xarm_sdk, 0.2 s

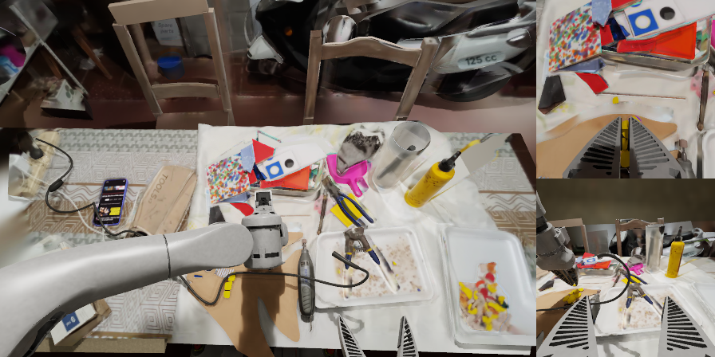R 360 -252 168, 94 1 -35, 0 -100 -3, 119. L 593 -28 52, 37 2 -93, 8 -100 1, 11. Camera 330 -66 813, 49 5 -87, 3 -100 -4
right.set_servo_cartesian([359.7, -251.8, 168.0, -175.4, -69.3, -4.1])
right.set_gripper_position(840)
left.set_servo_cartesian([592.7, -27.6, 51.5, 179.7, -21.6, 4.5])
left.set_gripper_position(77)

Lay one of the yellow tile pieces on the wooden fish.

left.set_servo_cartesian([578.6, -5.6, 53.6, 179.6, -21.9, 4.8])
left.set_gripper_position(0)
